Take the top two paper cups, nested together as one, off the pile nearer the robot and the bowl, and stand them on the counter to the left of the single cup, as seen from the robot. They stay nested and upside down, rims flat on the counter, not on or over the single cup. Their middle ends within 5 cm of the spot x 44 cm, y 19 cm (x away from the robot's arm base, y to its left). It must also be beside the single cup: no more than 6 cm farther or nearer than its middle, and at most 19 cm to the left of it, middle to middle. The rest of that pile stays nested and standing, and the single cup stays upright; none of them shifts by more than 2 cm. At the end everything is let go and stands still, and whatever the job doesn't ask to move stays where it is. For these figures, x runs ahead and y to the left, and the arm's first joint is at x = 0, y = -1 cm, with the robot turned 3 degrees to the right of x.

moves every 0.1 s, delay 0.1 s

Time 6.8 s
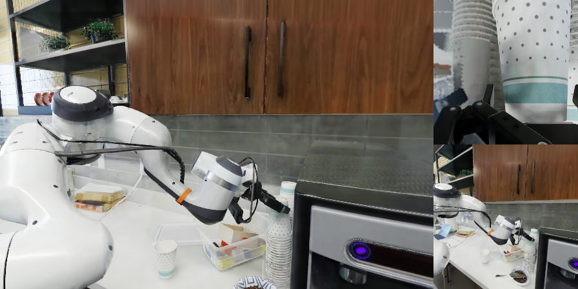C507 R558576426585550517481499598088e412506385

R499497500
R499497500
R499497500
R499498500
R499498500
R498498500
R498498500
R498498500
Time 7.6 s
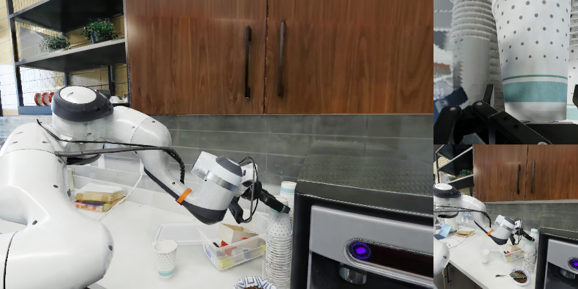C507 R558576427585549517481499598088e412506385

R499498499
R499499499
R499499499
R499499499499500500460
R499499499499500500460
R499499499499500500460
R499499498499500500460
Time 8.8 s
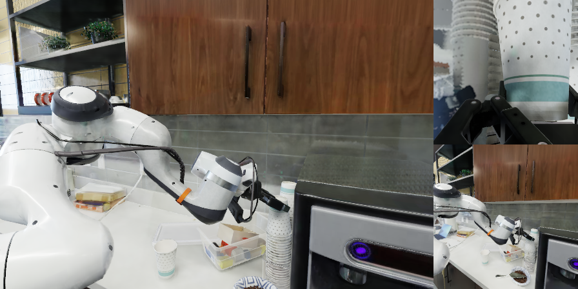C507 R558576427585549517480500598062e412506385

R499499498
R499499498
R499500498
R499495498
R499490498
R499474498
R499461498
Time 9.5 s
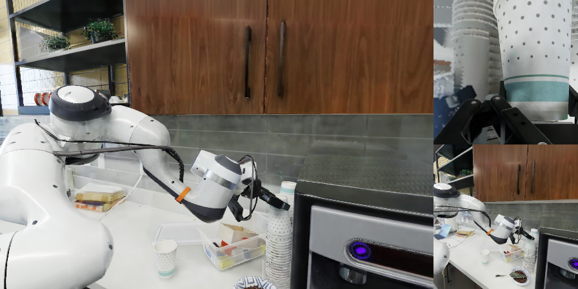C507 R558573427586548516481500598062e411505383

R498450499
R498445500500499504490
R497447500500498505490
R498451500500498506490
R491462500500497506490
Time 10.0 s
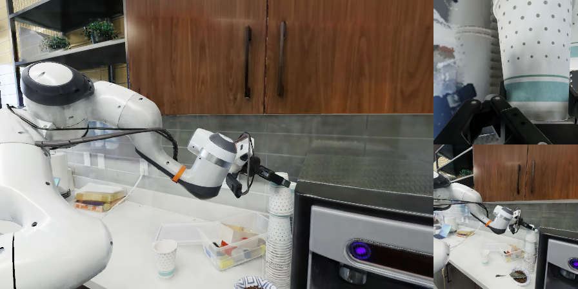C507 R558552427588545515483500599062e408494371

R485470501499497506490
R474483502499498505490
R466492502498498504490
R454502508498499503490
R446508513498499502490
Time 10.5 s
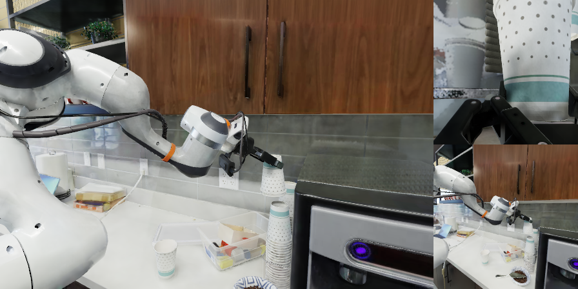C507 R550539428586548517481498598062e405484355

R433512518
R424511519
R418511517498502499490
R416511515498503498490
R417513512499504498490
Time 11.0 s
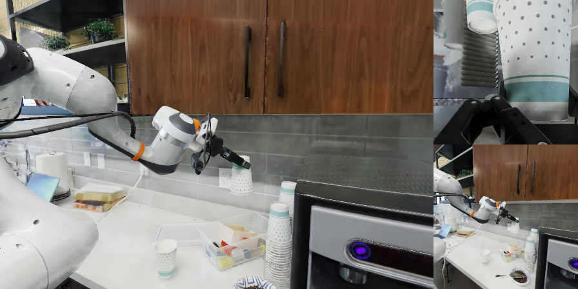C507 R523542439584551520478499597062e391486346

R419514511499504498490
R420518511499504498490
R420522512499504498490
R421525513499503498490
R422527513499503498490
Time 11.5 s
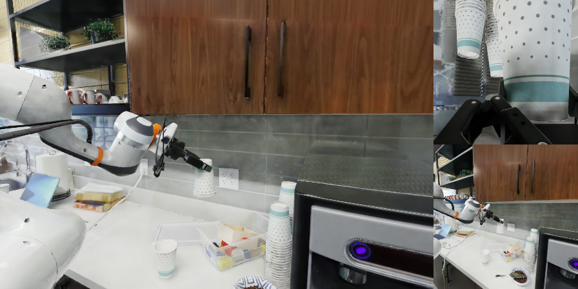C507 R489547446584551519478499598062e375492335

R424530513499503498490
R425531514500503497490
R427535515500503497490
R428538515500503498490
R431544513500503498490
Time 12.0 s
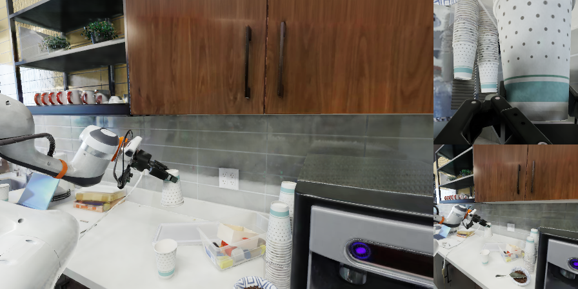C507 R458559450584551519478500598062e366499328

R434549512500503498490
R441557508500503498490
R447564506500503497490
R462572502500503497490
R473578500500503497490
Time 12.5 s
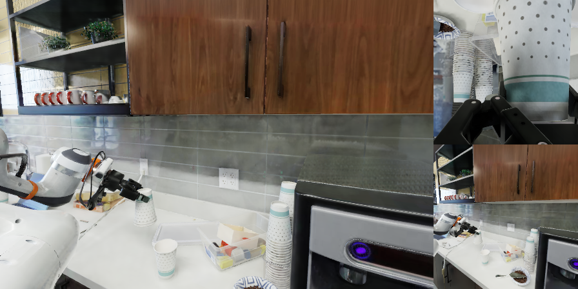C507 R431580452583552519478500598062e360507328

R489579496500503497490
R499578495501502497490
R507567497502501497490
R512558497
R512542499
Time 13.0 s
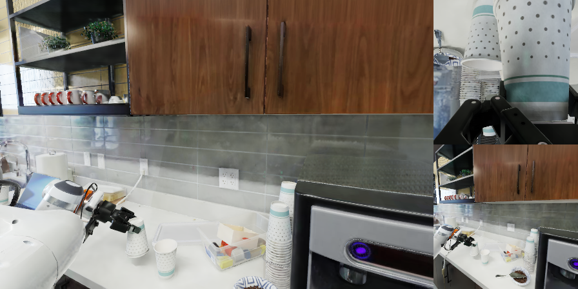C507 R426608447585550515481502598062e353519333

R509531500
R505518503
R501512504
R500508504
R499508504
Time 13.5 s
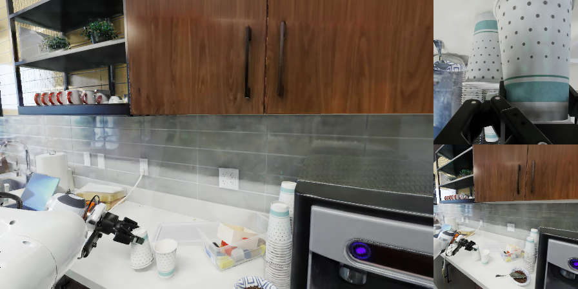C507 R429616446586548516482501598062e350525335

R499507504
R499507504
R499507504
R499507504
R499507504
R500507503
R500506502
R500503502
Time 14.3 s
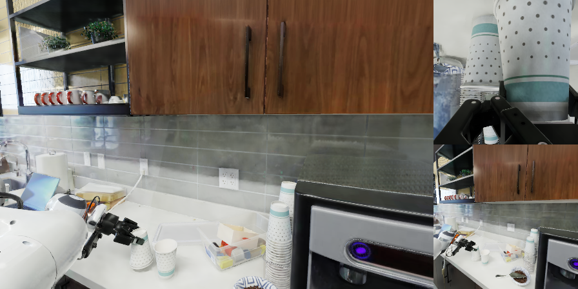C507 R429617447586549517481500598062e350525336

R499502501
R499501501
R498501501
R498501501
R498501501
R499501501
R499500501
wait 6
R499503501
R499506501
R499509501
R499508501
R500508502
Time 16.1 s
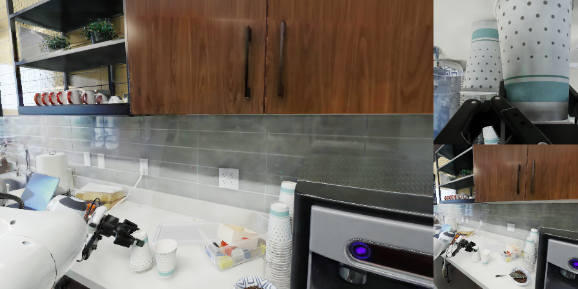C507 R429619447585549517481500598062e350526337

R500508502
R500509502
R500508502
R501508503
R501508503
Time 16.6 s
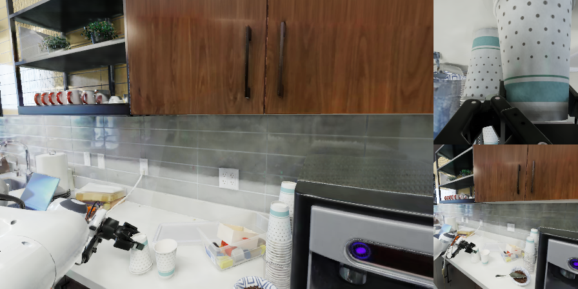C507 R429622446585550516481500598062e350526338

R501506503
R501506502
R500506502
R500506502
R500506502
R500506502
R500506502
R500500500
hold
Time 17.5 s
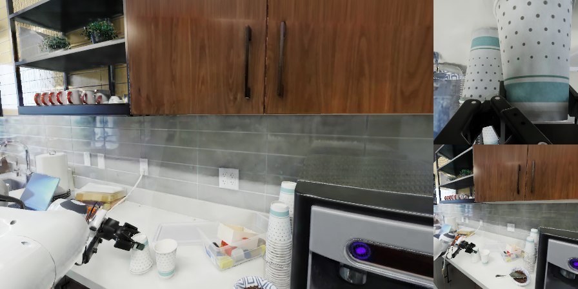C507 R429622447585549517481500598062e350527338

hold
hold
R500500500500500500527
R500500500500500500527
R500500500500500500527
R500499500500500500521
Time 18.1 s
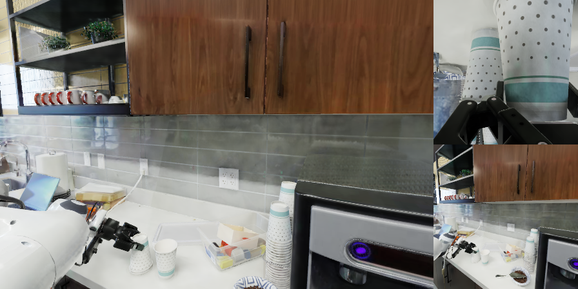C507 R429622447585550516481500598072e350527338

R500499500500500500512
hold
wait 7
R495495500
R490492499
R476482496
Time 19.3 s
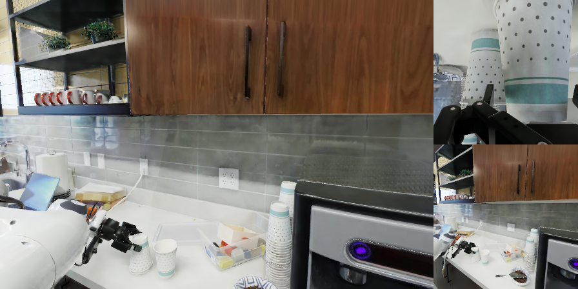C507 R429623447585550517481499598088e350527337

R464473493
R456467489
R453467487
R462473486497502501500
R474480487497502501500
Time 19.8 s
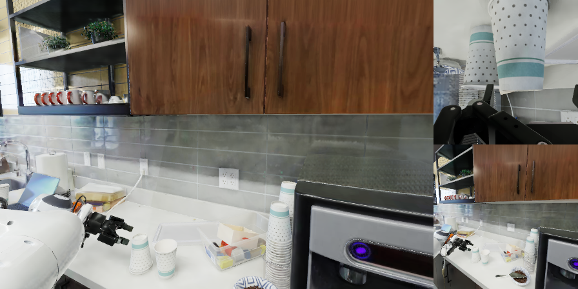C507 R416614446586548520479498598088e349526330

R488488490497503502500
R497493491497503502500
R501495492497503501500
R502496492497503501500
R502496492497503501500
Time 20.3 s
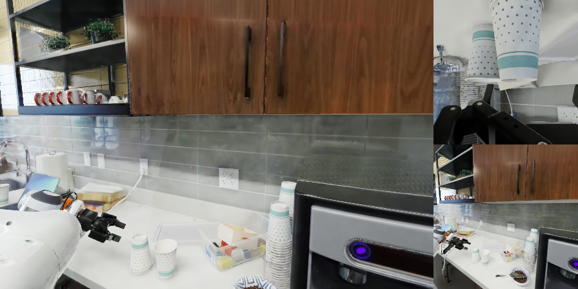C507 R411611445586548520479498598088e350524326

R501496492497503501500
R501496493497503501500
R501496493497503501500
R501496493497502502500
R501496493497502502500
R501496493497502502500
R501497493497503502500
R501497493497503502500
R500497493497502502500
R500498494498502501500
R501498494498502501500
R501498494498502501500
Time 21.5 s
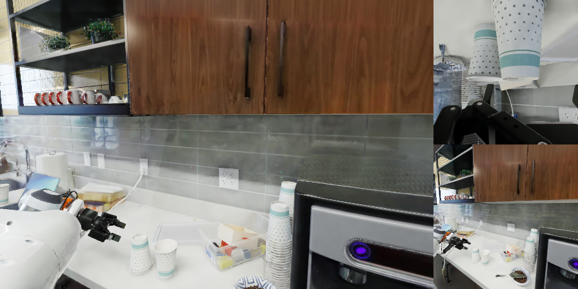C507 R411611445585548519479499598088e350524326

R501498494498502501500
R501498494498502501500
R501498494498502501500
R501498494498502501500
R500498495
R500499497
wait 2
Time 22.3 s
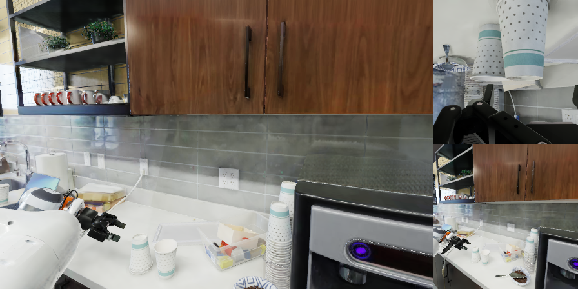C507 R411611444585549517481500598088e350522326

hold
hold
hold
hold
hold
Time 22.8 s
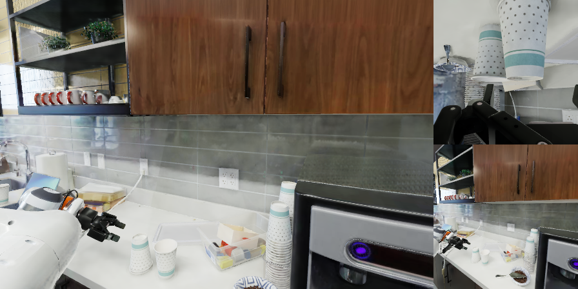C507 R411611443585550517481500598088e351522326

hold
hold
hold
hold
hold
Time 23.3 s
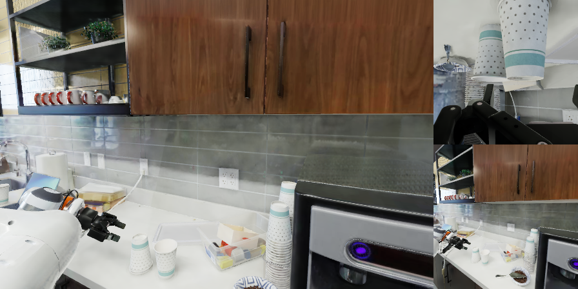C507 R411611443585550516481500598088e351522326

hold
hold
hold
hold
hold
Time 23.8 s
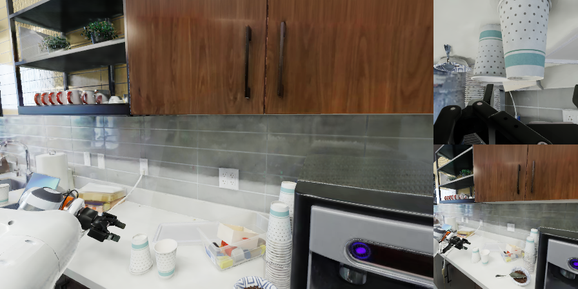C507 R411611443585550516481500598088e351522326

done
